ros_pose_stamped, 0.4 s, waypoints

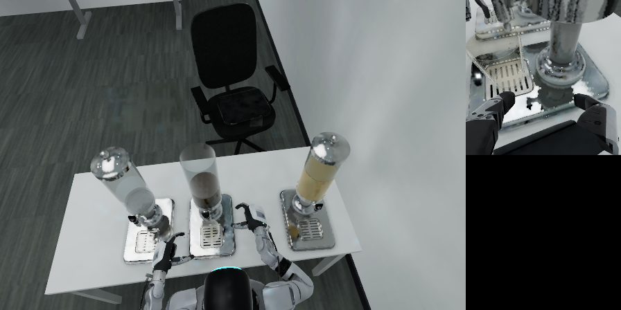R 357 -37 117, 21 77 -61, 96 -27 -2, 71, tips 11 91 173, 10 182 179, -1 112 105, -22 117 102, -41 127 102. L 244 182 115, 34 -88 -33, 93 36 0, 90, tips 13 84 167, 17 196 177, 17 112 102, 38 117 97, 57 126 94. Camera -81 -27 1242, 56 -1 -83, -7 -100 -3
right_pose: {position: {x: 0.3574, y: -0.0366, z: 0.1169}, orientation: {x: -0.718, y: -0.536, z: -0.350, w: 0.274}}
right_gripper: {position: 0.0707}
right_thumb: {thumb_x: 0.0110, thumb_y: 0.0914, thumb_z: 0.1732}
right_index: {index_x: 0.0098, index_y: 0.1824, index_z: 0.1786}
right_middle: {middle_x: -0.0012, middle_y: 0.1124, middle_z: 0.1046}
right_ring: {ring_x: -0.0219, ring_y: 0.1174, ring_z: 0.1019}
right_little: {little_x: -0.0410, little_y: 0.1270, little_z: 0.1018}
left_pose: {position: {x: 0.2438, y: 0.1822, z: 0.1146}, orientation: {x: 0.461, y: 0.672, z: -0.326, w: 0.480}}
left_gripper: {position: 0.0897}
left_thumb: {thumb_x: 0.0132, thumb_y: 0.0844, thumb_z: 0.1672}
left_index: {index_x: 0.0170, index_y: 0.1958, index_z: 0.1768}
left_middle: {middle_x: 0.0170, middle_y: 0.1116, middle_z: 0.1017}
left_ring: {ring_x: 0.0378, ring_y: 0.1169, ring_z: 0.0966}
left_little: {little_x: 0.0571, little_y: 0.1260, little_z: 0.0937}

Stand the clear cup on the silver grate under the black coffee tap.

right_pose: {position: {x: 0.3574, y: -0.0364, z: 0.1168}, orientation: {x: -0.718, y: -0.536, z: -0.350, w: 0.274}}
right_gripper: {position: 0.0770}
right_thumb: {thumb_x: 0.0110, thumb_y: 0.0916, thumb_z: 0.1732}
right_index: {index_x: 0.0097, index_y: 0.1817, index_z: 0.1786}
left_pose: {position: {x: 0.2437, y: 0.1891, z: 0.1150}, orientation: {x: 0.456, y: 0.678, z: -0.323, w: 0.478}}
left_gripper: {position: 0.0959}
left_thumb: {thumb_x: 0.0132, thumb_y: 0.0850, thumb_z: 0.1672}
left_index: {index_x: 0.0171, index_y: 0.1951, index_z: 0.1769}
